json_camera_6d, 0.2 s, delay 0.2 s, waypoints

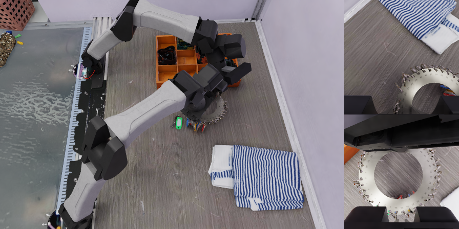R 70 16 812, 24 19 95, 75 58 -31, 9. L 163 -78 870, 32 79 53, -77 54 -34, 27. Camera 832, 0 -45 -89
{"right": {"position": [0.070, 0.016, 0.812], "rotation": [0.613, -0.790, 0.002, 0.753, 0.583, -0.307], "gripper": 0.009}, "left": {"position": [0.163, -0.078, 0.870], "rotation": [0.555, 0.295, -0.778, -0.768, 0.541, -0.343], "gripper": 0.027}}

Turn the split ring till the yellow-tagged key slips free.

{"right": {"position": [0.076, 0.021, 0.809], "rotation": [0.586, -0.810, -0.009, 0.774, 0.563, -0.291], "gripper": 0.013}, "left": {"position": [0.163, -0.078, 0.870], "rotation": [0.557, 0.293, -0.777, -0.765, 0.546, -0.342], "gripper": 0.000}}
